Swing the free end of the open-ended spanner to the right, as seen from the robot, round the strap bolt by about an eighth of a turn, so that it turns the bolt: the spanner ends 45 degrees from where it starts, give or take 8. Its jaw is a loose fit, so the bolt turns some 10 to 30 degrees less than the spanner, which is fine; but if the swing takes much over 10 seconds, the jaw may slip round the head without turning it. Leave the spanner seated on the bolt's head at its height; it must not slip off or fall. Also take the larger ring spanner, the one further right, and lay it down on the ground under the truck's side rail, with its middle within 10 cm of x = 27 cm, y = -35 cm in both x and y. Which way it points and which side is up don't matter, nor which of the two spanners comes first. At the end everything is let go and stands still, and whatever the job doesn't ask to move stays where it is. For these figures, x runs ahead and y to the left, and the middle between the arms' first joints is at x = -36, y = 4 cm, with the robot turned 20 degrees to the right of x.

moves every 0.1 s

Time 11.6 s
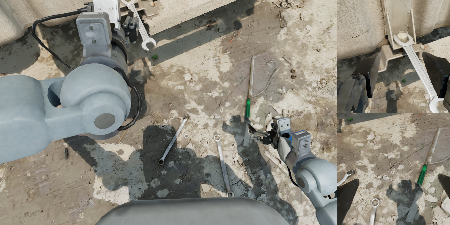C569 R579723324482564574597500523091e622657184 L470617355496542591600500504049e391563255

R486533480495501500494
R487532482496501500491e503497503
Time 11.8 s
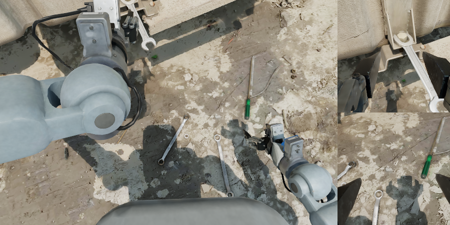C569 R576729321483567573597500522087e622657184 L470617355496542591600500504049e391563255

R488532483496502499492e505497505
R488533481495501499494
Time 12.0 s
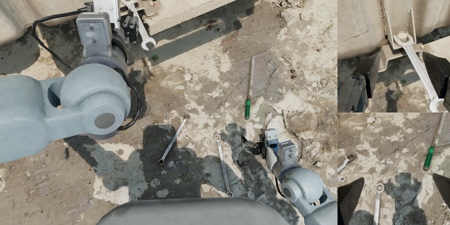C569 R574736317485569571598500521081e623657184 L470617355496542591600500504049e391563255

R487532482496501500491
R488532483496502499492
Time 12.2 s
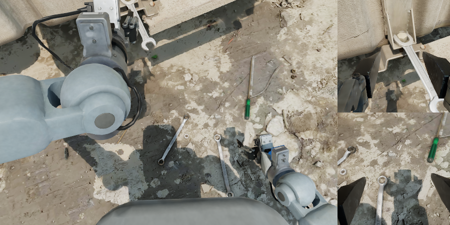C569 R572742314486571569598500520077e622658184 L470617355496542591600500504049e391563255

R488532483496502499494e497508504
R487531483496502500491e498507505
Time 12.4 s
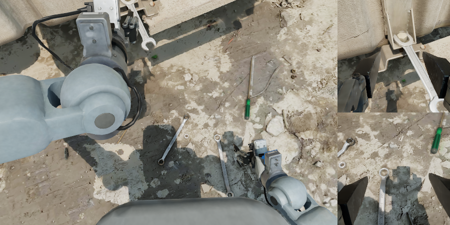C569 R569748310487572568598500518072e621660185 L470617355496542591600500504049e391563255

R488532482496501499492
R488532482496501499495
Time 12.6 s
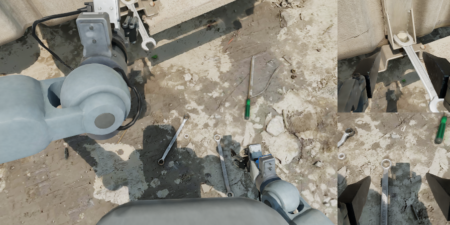C569 R567754307489574566598499518067e619662185 L470617355496542591600500504049e391563255

R488532483495502499490
R489532484495502499491
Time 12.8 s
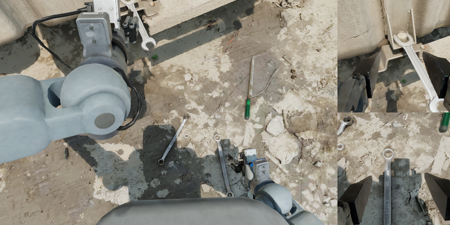C569 R565760304490577564599499516062e617665184 L470617355496542591600500504049e391563255

R489532484496502500494
R490534484496502499494
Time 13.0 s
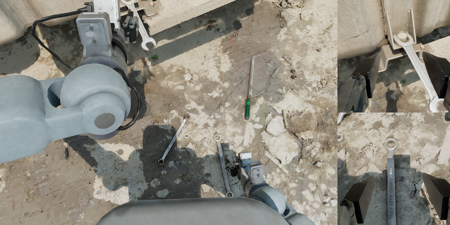C569 R563765301491578562599499515059e615668184 L470617355496542591600500504049e391563255

R491533486497501499495e492512504
R492528489497501500500e494510505
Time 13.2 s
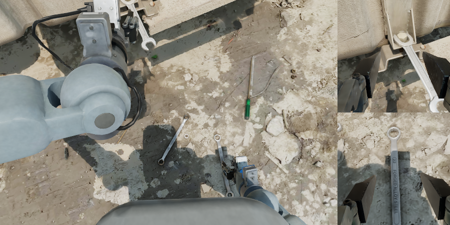C569 R561773298492579560599499514055e612671184 L470617355496542591600500504049e391563255

R496518493
R497515495
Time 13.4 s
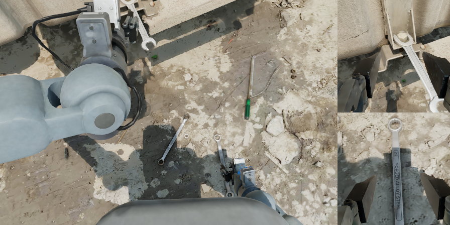C569 R560776297492580559599499514054e611672185 L470617355496542591600500504049e391563255

R498516496499501499500
R497517495
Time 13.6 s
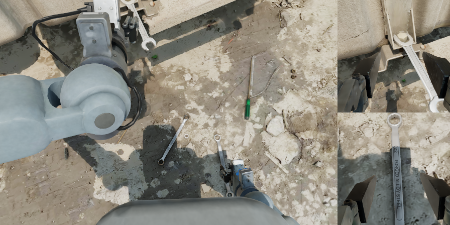C569 R560779296493581559599499513054e610673185 L470617355496542591600500504049e391563255

R497513497
R499510497
